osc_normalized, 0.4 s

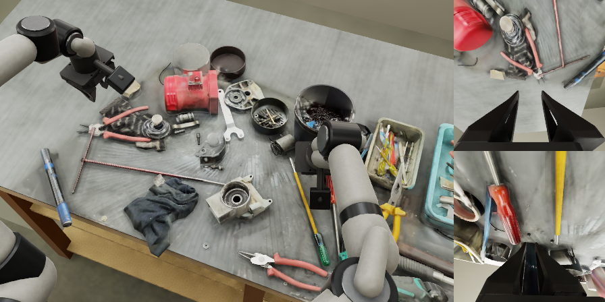R 553 -206 37, 35 -1 -94, -27 96 -11, 16. L 505 304 137, -1 0 -100, -98 18 1, 41. Camera 4 -191 947, 48 18 -86, 35 -94 0

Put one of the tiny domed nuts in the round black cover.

[0.012, -0.009, -0.032, 0.000, 0.000, 0.000, 0.64, 0.000, 0.000, 0.000, 0.000, 0.000, 0.000, 0.06]
